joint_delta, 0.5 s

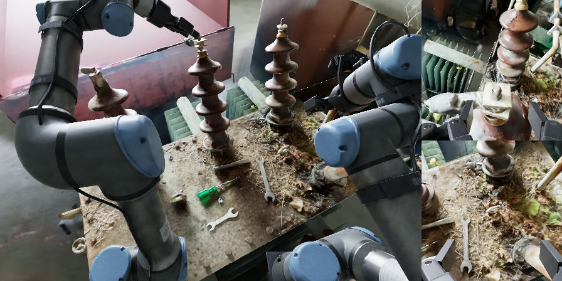R joints -73 -53 -112 -77 81 14, 370 -342 429, 49 -1 -87, 0 -100 1, 88. L joints -80 -105 -62 -87 43 46, 681 58 523, 30 -69 -66, -75 -60 28, 61. Camera -112 -13 903, 63 1 -78, -1 -100 -2

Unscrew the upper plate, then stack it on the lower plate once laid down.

L492466544479488513499
